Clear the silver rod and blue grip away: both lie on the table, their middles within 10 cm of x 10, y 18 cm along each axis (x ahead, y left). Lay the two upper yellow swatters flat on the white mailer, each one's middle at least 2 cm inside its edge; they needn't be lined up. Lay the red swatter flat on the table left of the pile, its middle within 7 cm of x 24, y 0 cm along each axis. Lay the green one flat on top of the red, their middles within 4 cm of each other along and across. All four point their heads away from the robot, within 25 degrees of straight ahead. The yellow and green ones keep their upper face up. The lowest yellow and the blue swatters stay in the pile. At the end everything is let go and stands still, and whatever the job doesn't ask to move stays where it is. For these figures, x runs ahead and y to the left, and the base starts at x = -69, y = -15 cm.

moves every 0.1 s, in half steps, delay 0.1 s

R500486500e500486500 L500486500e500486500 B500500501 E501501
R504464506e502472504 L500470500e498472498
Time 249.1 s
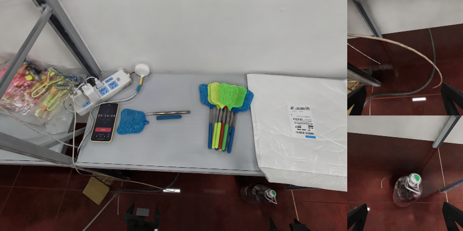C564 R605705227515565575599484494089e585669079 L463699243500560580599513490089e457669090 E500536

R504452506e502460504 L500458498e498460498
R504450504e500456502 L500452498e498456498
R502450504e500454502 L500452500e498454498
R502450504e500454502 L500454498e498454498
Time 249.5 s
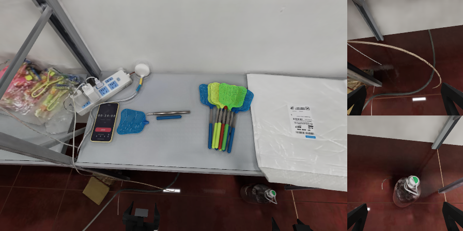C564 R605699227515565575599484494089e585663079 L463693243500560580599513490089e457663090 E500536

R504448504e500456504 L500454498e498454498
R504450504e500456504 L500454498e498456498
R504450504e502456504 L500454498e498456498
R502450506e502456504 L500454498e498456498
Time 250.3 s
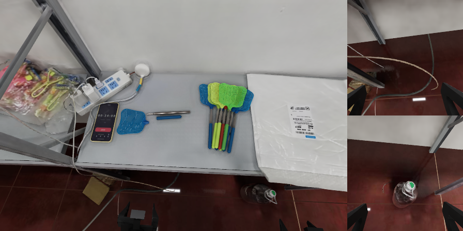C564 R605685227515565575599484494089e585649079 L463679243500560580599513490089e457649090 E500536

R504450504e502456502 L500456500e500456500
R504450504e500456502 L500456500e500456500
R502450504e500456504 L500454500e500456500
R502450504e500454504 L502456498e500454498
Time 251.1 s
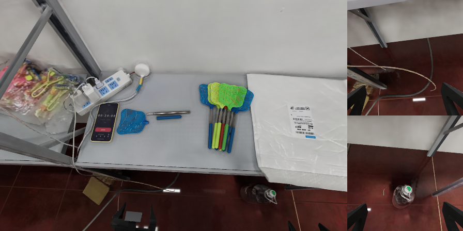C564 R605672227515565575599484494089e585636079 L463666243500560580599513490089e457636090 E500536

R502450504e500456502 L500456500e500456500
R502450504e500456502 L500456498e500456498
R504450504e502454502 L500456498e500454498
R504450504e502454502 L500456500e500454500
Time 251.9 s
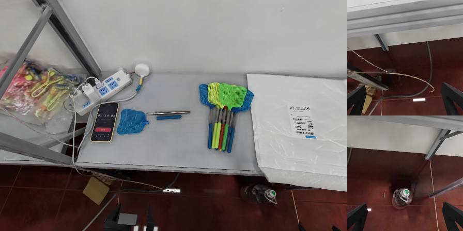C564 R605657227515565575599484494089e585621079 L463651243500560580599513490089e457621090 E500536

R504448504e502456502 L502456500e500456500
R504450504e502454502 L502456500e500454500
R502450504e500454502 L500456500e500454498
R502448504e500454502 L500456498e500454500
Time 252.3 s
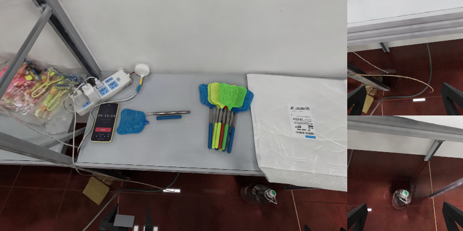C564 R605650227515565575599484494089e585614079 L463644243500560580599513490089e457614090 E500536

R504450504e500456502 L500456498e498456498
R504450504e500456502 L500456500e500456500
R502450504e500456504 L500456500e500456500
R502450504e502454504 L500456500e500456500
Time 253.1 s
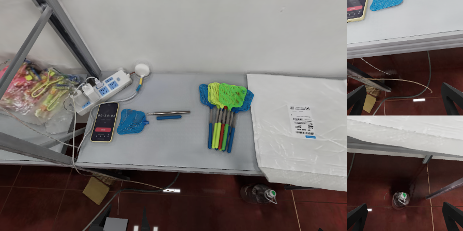C564 R605636227515565575599484494089e585600079 L463630243500560580599513490089e457600090 E500536

R504450504e502456502 L500456500e498456500
R504450504e502454504 L500454500e498454500
R502464504e500468502 L500470500e500468500
R502476504e500484504 L502484500e500484500
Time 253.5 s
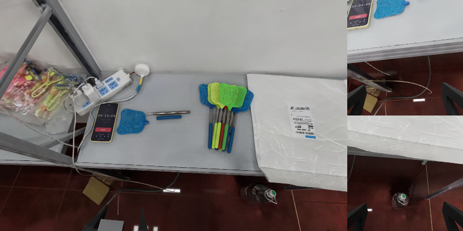C564 R605629227515565575599484494089e585594079 L463623243500560580599513490089e457594090 E500536

R502486506e500494504 L500494500e500494500
R504492506e502498504 Le500498498
R504492504e502498502 Le500498498
R502492504
R502494502
R502494502
R502496502
R500496502
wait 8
B505500501
B510499501
B514499500
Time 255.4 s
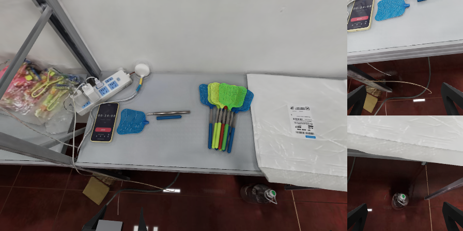C564 R605628227515565575599484494089e585592079 L463622243500560580599513490089e457592091 E500536

B518499500
B519499500
B519498500
B520498500
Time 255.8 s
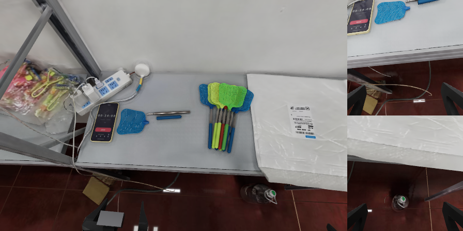C564 R605628232515565575599484494089e586592083 L463622247500560580599513490089e457592095 E500536

B520498500
B520498500
B520498500
B519497500
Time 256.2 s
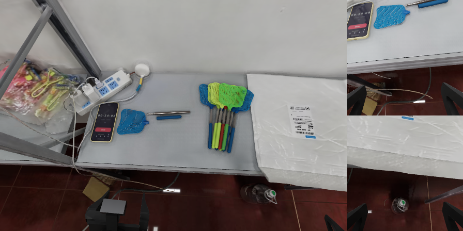C564 R606628237515565575599484494089e586592088 L463622252500560580599513490089e458592099 E500536

B519497500
B519497500
B519497500
B520498500
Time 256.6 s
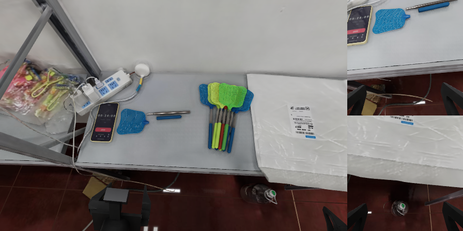C564 R607628241515565575599484494089e587592093 L464622256500560580599513490089e458592104 E500536

B520498500
B520498500
B520497500
B520497500
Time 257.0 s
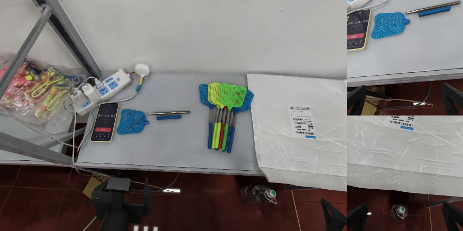C564 R607628246515565575599484494089e587592097 L464622261500560580599513490089e459592109 E500536

B519497500
B519497500
B519498500
B519498500
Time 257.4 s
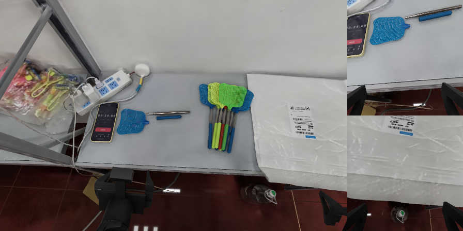C564 R608628251515565575599484494089e588592102 L465622266500560580599513490089e460592114 E500536

B520498500
B520497500
B520497500
B520497500
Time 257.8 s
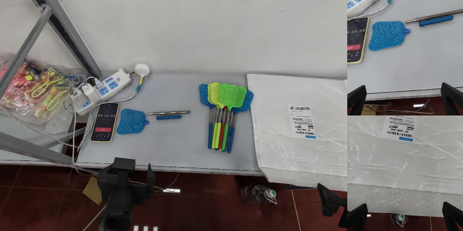C564 R608628256515565575599484494089e589592107 L466622271500560580599513490089e460592119 E500536

B519497500
B519497500
B519498500
B520498500
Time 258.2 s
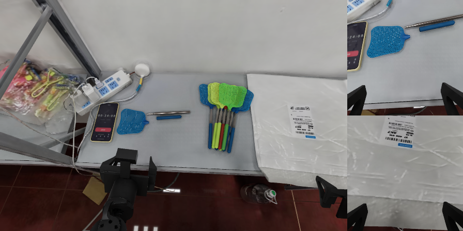C564 R609628260515565575599484494089e589592111 L466622275500560580599513490089e461592123 E500536

B520498500
B520497500
B520497500
B519497500
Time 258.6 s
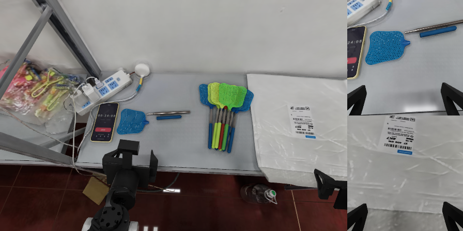C564 R610628265515565575599484494089e590592117 L467622281500560580599513490089e462592128 E500536

B519497500
B519498500
B520498500
B520498500
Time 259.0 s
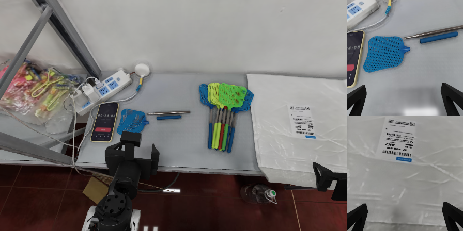C564 R610628270515565575599484494089e591592121 L468622285500560580599513490089e462592133 E500536

B520497500
B520497500
B519497500
B519497500
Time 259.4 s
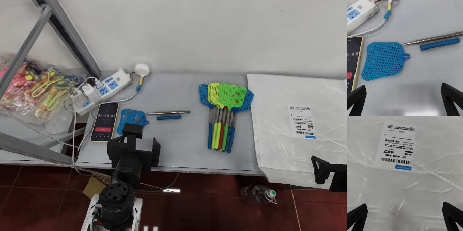C564 R611628275515565575599484494089e591592126 L468622290500560580599513490089e463592138 E500536

B519498500
B520498500
B520498500
B520497500
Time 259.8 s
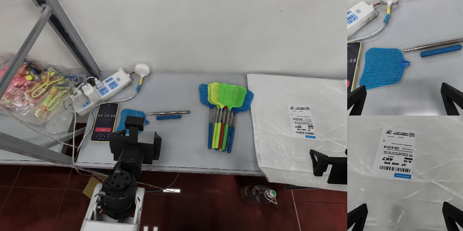C564 R612628280515565575599484494089e592592131 L469622295500560580599513490089e463592143 E500536

B520497500
B519497500
B519497500
B519497500
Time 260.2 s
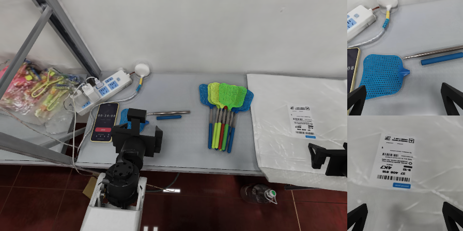C564 R612628285515565575599484494089e592592136 L470622300500560580599513490089e464592148 E500536

B520498500
B520498500
B520498500
B520497500
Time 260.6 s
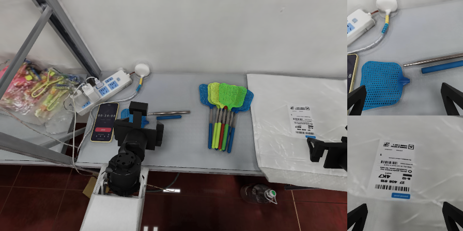C564 R613628290515565575599484494089e593592141 L470622305500560580599513490089e465592152 E500536

B519497500
B519497500
B519497500
B515498500
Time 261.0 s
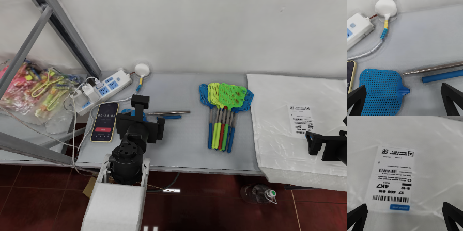C564 R614628294515565575599484494089e594592145 L471622309500560580599513490089e465592157 E500536

B510498500
B505498500
hold
hold
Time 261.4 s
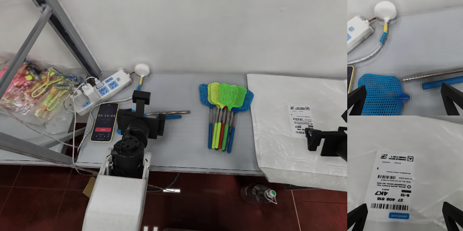C564 R614628297515565575599484494089e594592148 L471622312500560580599513490089e466592160 E500538

E500609
E500609
E500561
E500511
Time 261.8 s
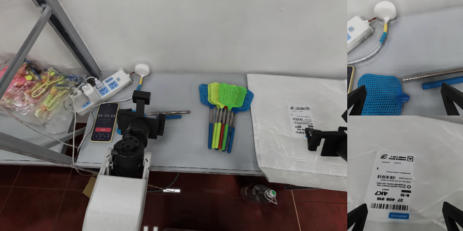C564 R614628297515565575599484494089e594592148 L471622312500560580599513490089e466592160 E500555

hold
hold
L504496502496506504500
L506498504490514507500
L509496507483526513495
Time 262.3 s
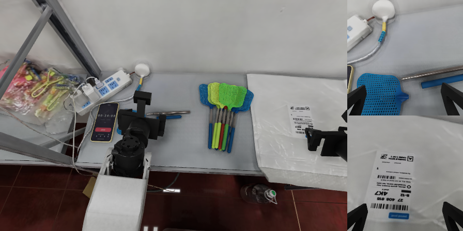C564 R614628297515565575599484494089e594592148 L473623312501562579598514487089e463592161 E500558

L505490516479534519495
L502486522476542524491
L500486524474546526494
L502488522468552530492e366430614
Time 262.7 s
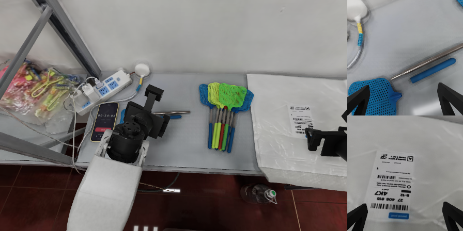C564 R614628297515565575599484494089e594592148 L478623312513573567590520461079e448588170 E500558

L502488522464556533495e367412634
L498486526462560537492e374394651
L494482530461562539494e389378664
L492484529457566541492e408368675
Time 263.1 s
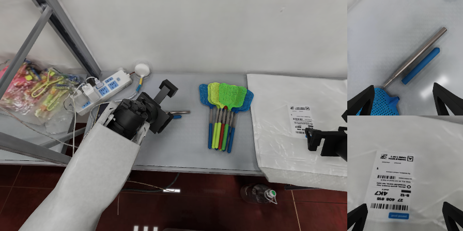C564 R614628297515565575599484494089e594592148 L483623314519585549572522434068e432579186 E500558

L492488527451574544495e431358685
L490490527447580548492e453352694
L488490527442586552494e480350700
L480492525442588556493e500354696
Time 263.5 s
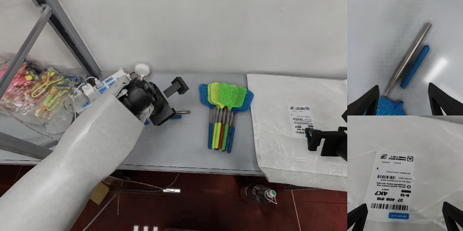C564 R614628297515565575599484494089e594592148 L488624316520592533552519417057e426569202 E500558

L472490524440588558500e519358689
L472498526448576554500e534380666
L470504530455562549500e544402641
L470506530465548541500e544424615
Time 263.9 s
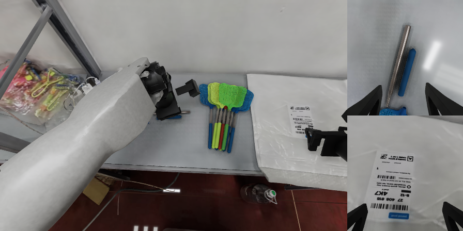C564 R614628297515565575599484494089e594592148 L492626316515598515527511404051e427561216 E500558

L476506528474534532500e544444585
L486496525483522521500e534462558
L494486523495508510500e518478529
L501486514
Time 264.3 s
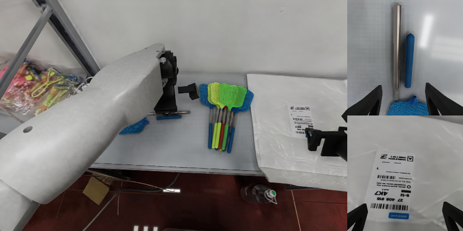C564 R614628297515565575599484494089e594592148 L489629319501600500508500400051e432553228 E500558

L498496502
hold
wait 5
L500516496
L502534494500502500500
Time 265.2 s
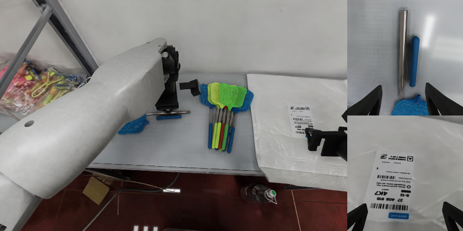C564 R614628297515565575599484494089e594592148 L489628320501600500508500400051e434553229 E500558

L501552490500504498500
L507558485
L509550487
L510538493
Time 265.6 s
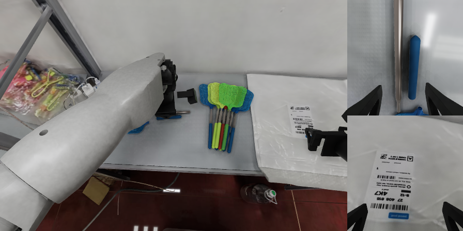C564 R614628297515565575599484494089e594592148 L488638318500600500506500400051e435556227 E500558

L508526499
L506520502
L506508502502502498495
L506502500502502500495
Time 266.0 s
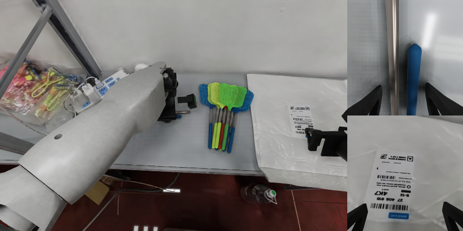C564 R614628297515565575599484494089e594592148 L488643318500600500506500400050e438558227 E500558

L504500500502500500492
L506502500502500500492
L506502500502500500492
L504502502502502500492
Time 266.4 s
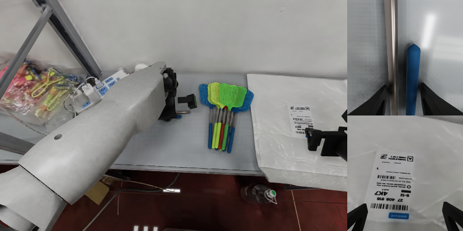C564 R614628297515565575599484494089e594592148 L488643318501600500506500400039e438558227 E500558

L504500502502502500492
L502500502500500500492
L502500502500500500492
L500500502502500500492
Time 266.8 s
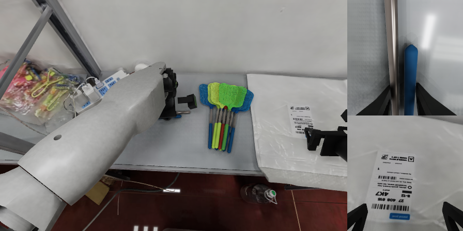C564 R614628297515565575599484494089e594592148 L488643318501600500506500400027e438558226 E500558

L500500500500500500492
L498500500500500500492
L498500500500500500492
L498500500500500500495
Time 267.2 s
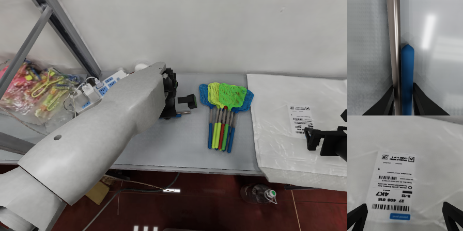C564 R614628297515565575599484494089e594592149 L488643318501600500506500400021e438558226 E500558

L498500500500500500495
L498490500500500500506
L498478500
L498462500
